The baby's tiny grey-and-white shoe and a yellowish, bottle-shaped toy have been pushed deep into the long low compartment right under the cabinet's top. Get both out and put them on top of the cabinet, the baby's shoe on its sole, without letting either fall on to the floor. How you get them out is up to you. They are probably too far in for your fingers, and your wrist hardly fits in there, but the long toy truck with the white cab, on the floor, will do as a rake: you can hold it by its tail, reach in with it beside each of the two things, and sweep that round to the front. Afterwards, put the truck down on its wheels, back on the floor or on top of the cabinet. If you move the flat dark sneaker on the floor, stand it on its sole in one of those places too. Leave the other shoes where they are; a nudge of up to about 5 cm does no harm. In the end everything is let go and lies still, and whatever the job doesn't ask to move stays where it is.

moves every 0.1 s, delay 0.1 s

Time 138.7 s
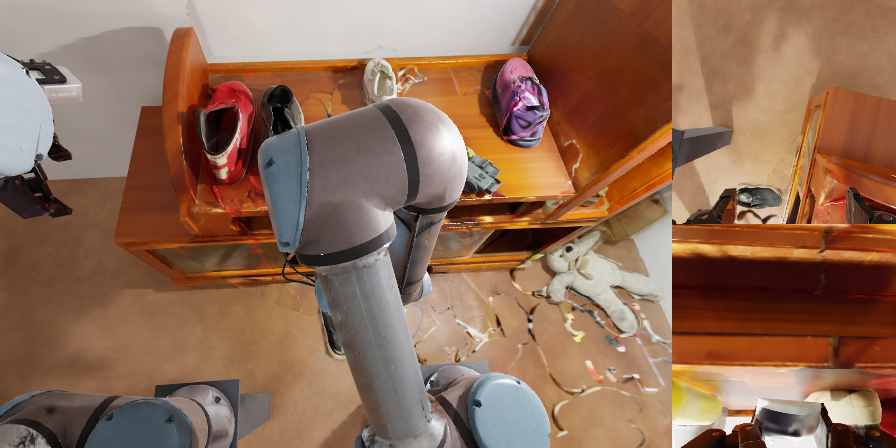C565 R496680354491543590401500490043 L407608311497600499472500596087

R505503514500509500490
R504503513500507500490
R504503512500506500490
R503503511500505500490
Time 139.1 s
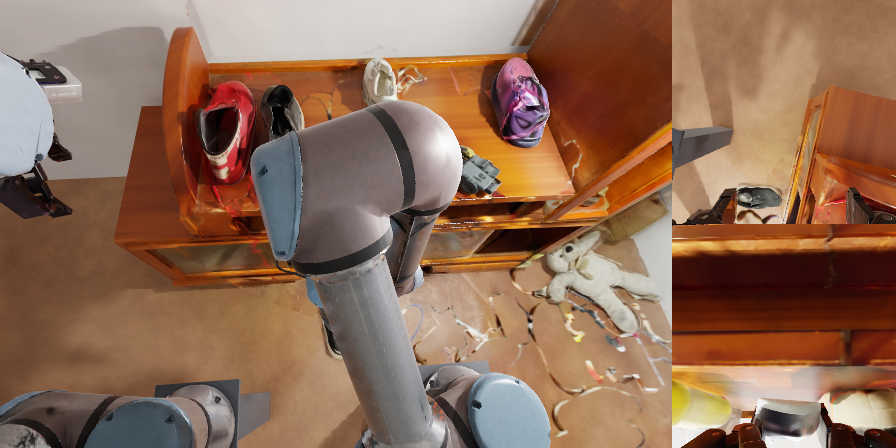C565 R497680357497543590400500497043 L407608311497600499472500596087

R503503509501505500490
R502503508501504500490
R502503506500503500490
R501504505
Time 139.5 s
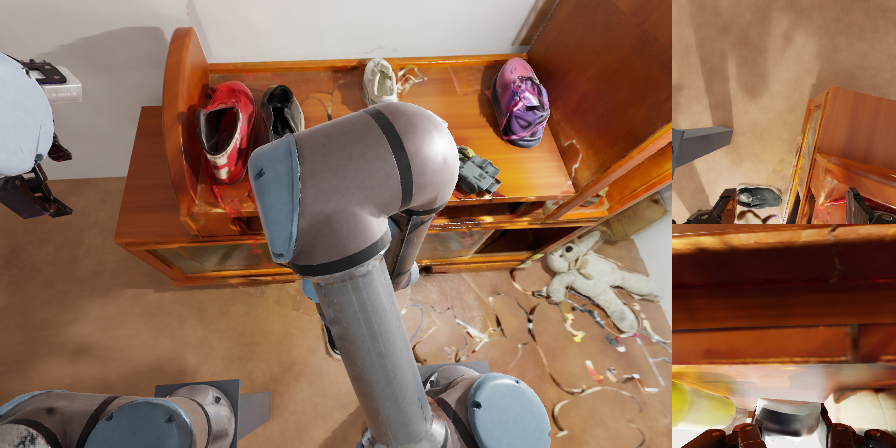C565 R498681359501542591400500501043 L407608311497600499472500596087

R501504505500502500490
R501504505
R501504505
R501504504501502500490
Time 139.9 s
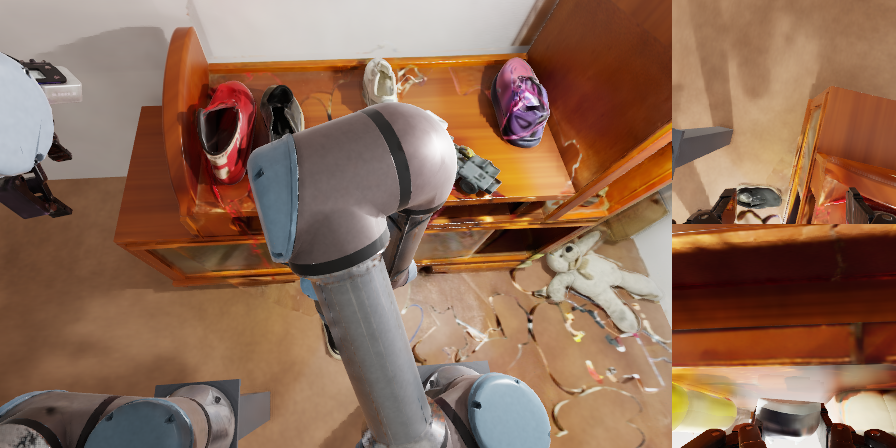C565 R498681361502542591400500503043 L407608311497600499472500596087

R501503504
R502503504
R501502503
R501502503
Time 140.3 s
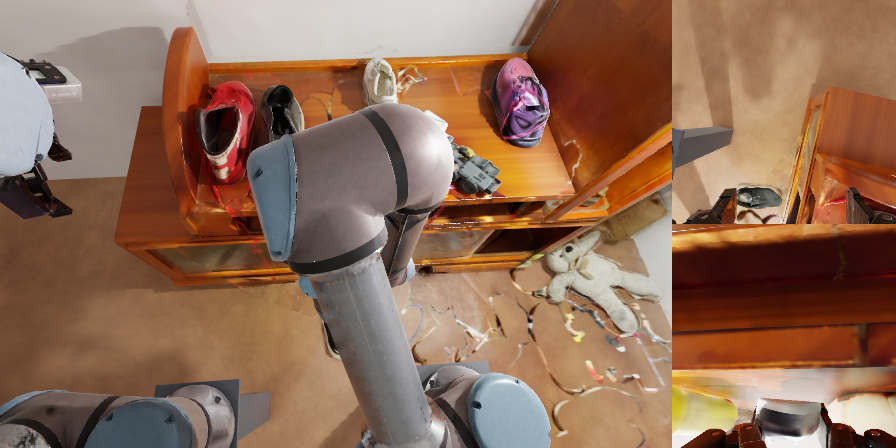C565 R498682362504542591400500504043 L407608311497600499472500596087

R501503503
R501503503
R501503503
R501503504501501500490
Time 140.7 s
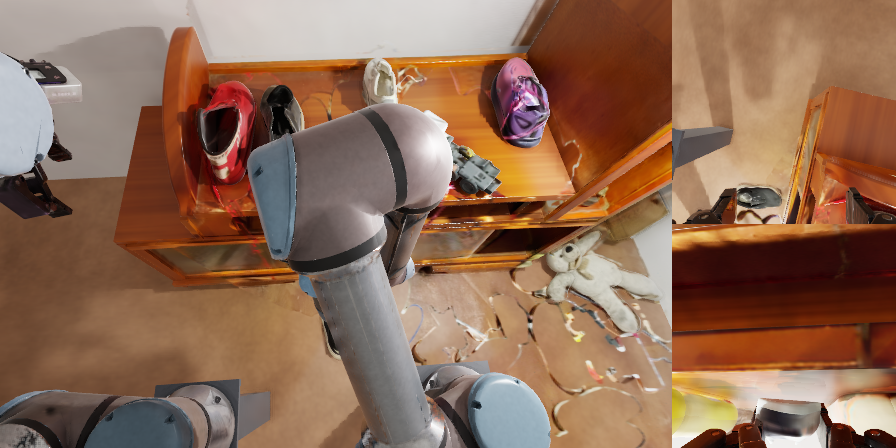C565 R499682362504542591400500504043 L407608311497600499472500596087

R500503504
R500503504
R501502503
R500502501
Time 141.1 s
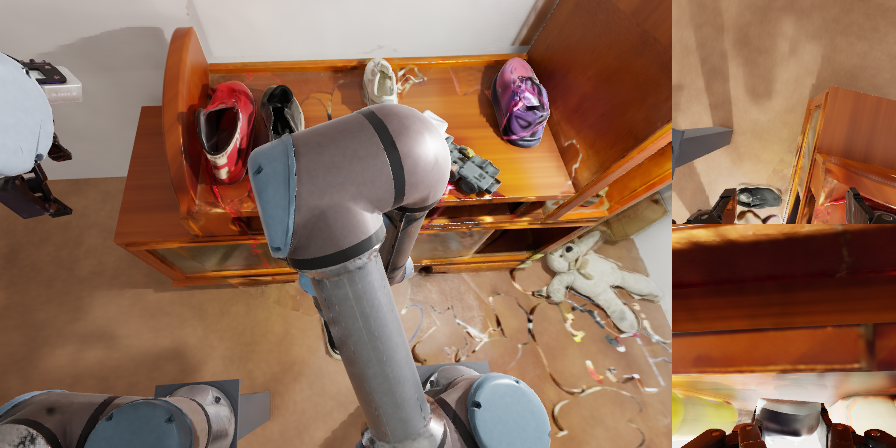C565 R499683364504541591400500505043 L407608311497600499472500596087

hold
hold
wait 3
R500500500500500500522
R500500500500500500522
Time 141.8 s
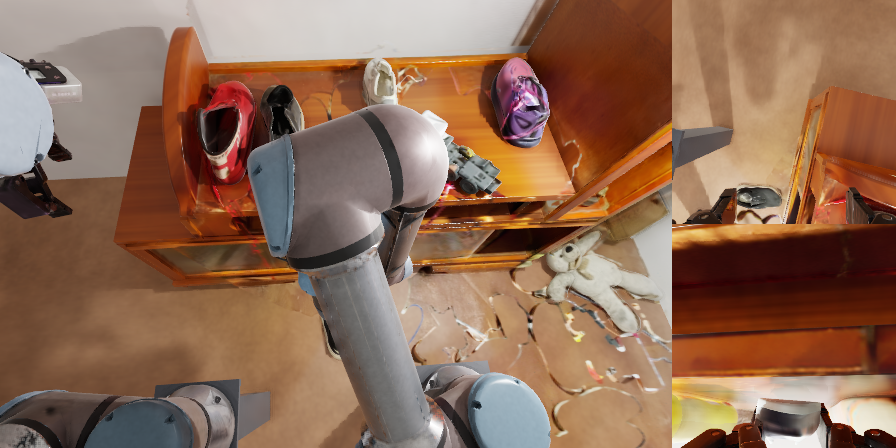C565 R499683364505541591400500505043 L407608311497600499472500596087

R500500500500500500522
R500500500500500500522
R500500500500500500515
hold
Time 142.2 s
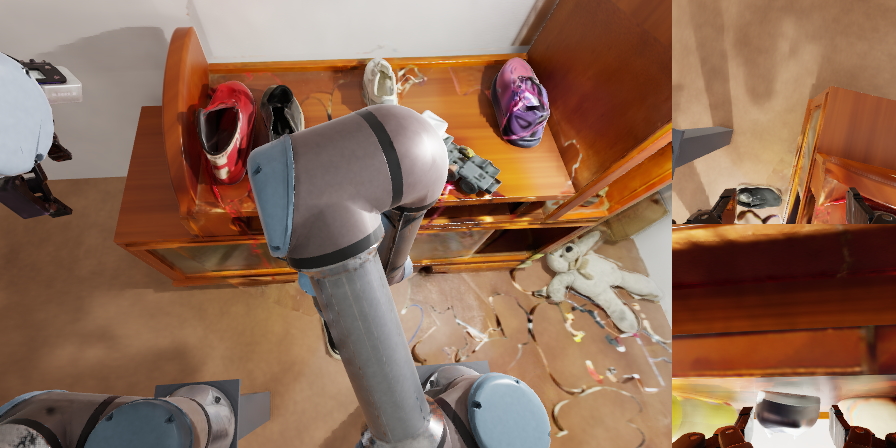C565 R499683364505541591400500505064 L407608311497600499472500596087

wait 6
R500496496498500500500
R500492492497500500500
R499490489496500500500
R499486487495500500500
R499484486495500500500
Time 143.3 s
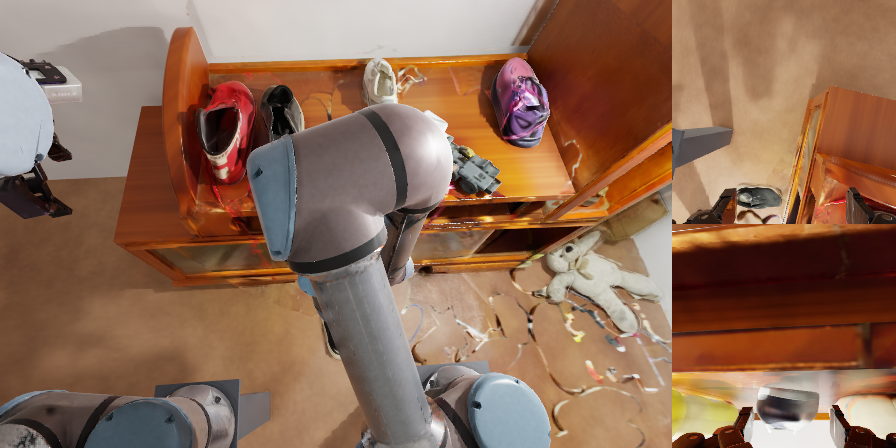C565 R499682362505543590400500505065 L407608311497600499472500596087

R499485488495500500500
R500483488495500500500
R500481489496500500500
R500482490496500500500
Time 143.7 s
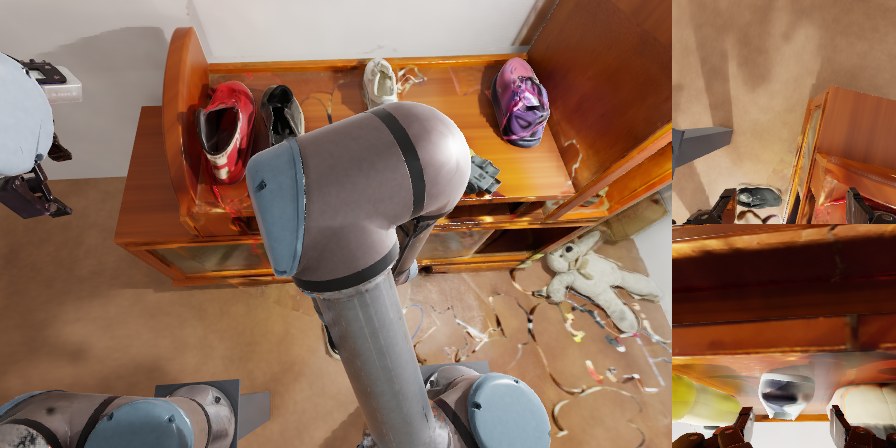C565 R498679360505546589400500505065 L407608311497600499472500596087

R499481492497500500500
R499480493
R499481494498500501500
R500480495498500501522
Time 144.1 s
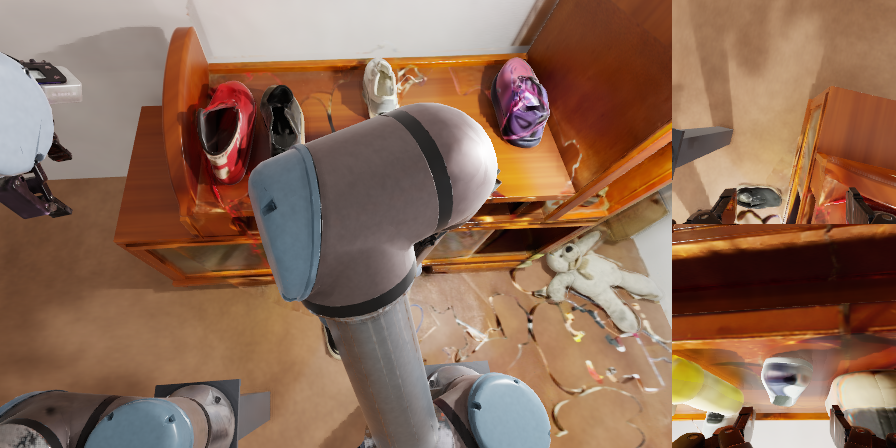C565 R498674357505549587400501505065 L407608311497600499472500596087

R500478496498500500522
R500480497499500500522
R500485498499500500522
R500490499500500500507
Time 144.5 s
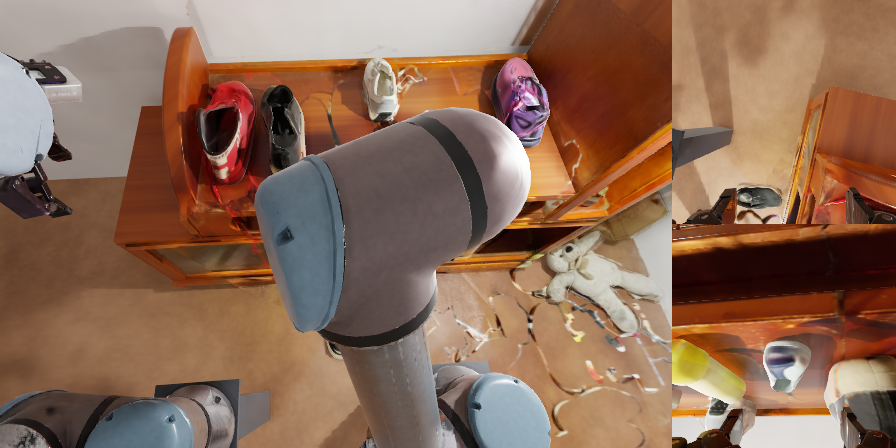C565 R498669356505550587400500505083 L407608311497600499472500596087

R500494499
R500497499
hold
hold
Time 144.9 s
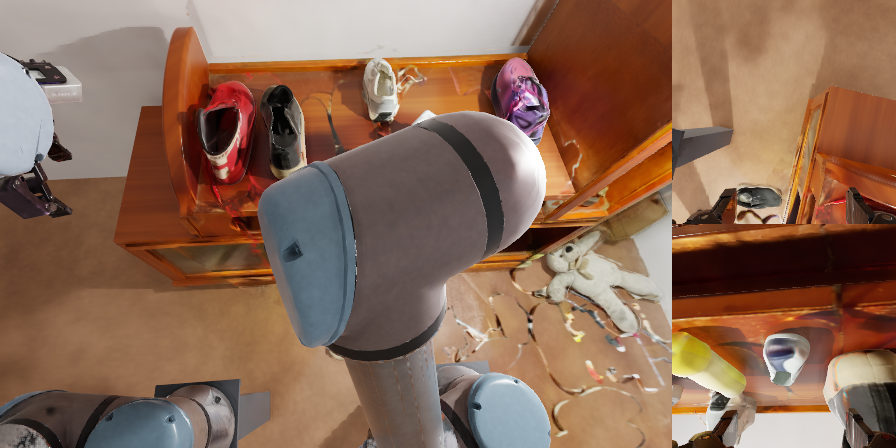C565 R498668356505550587400500505087 L407608311497600499472500596087

hold
hold
hold
hold
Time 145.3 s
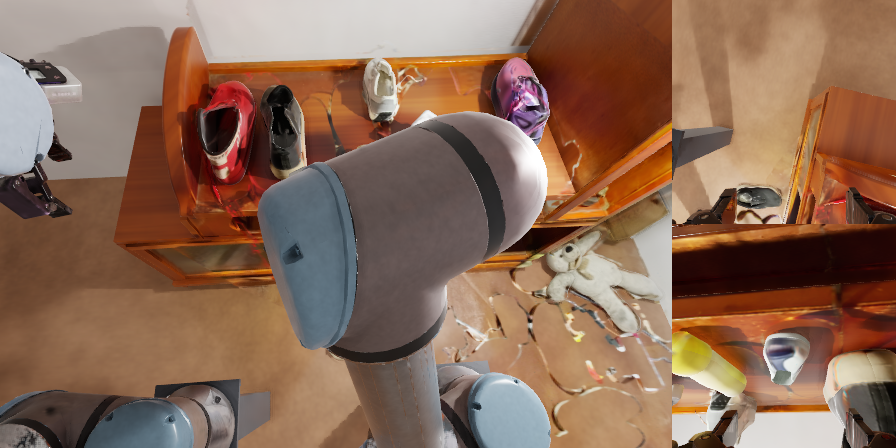C565 R498667356505550587400500505087 L407608311497600499472500596087

hold
hold
hold
hold
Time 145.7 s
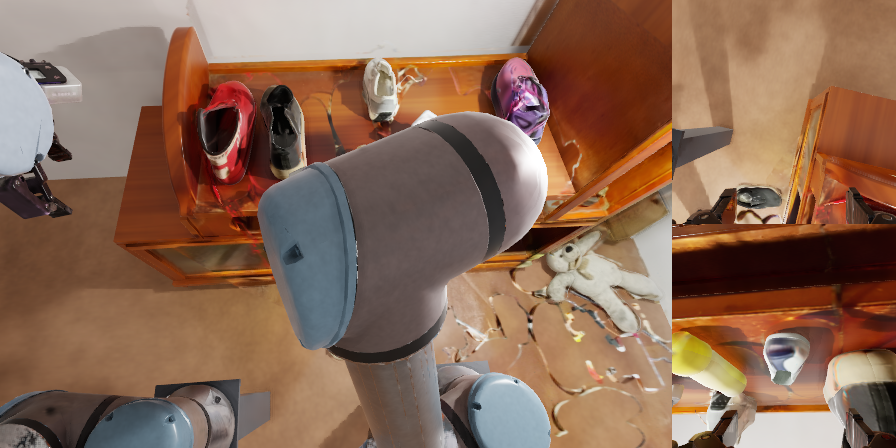C565 R498667356505550587400500505087 L407608311497600499472500596087

hold
hold
hold
hold
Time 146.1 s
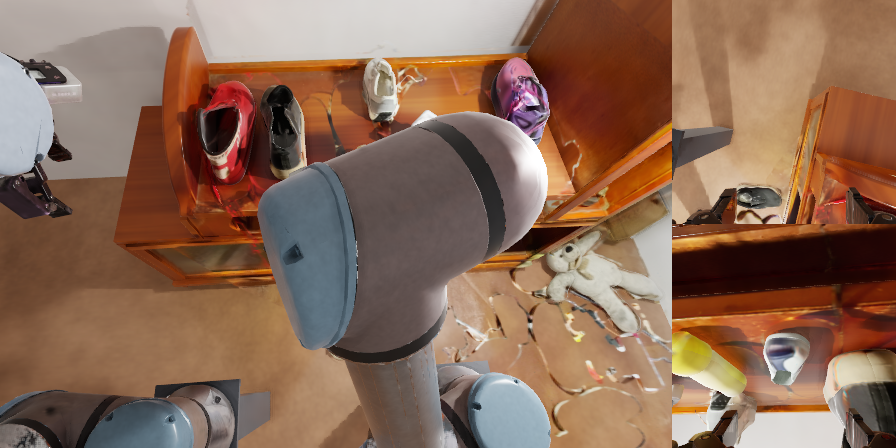C565 R498667356505550587400500505087 L407608311497600499472500596087

done
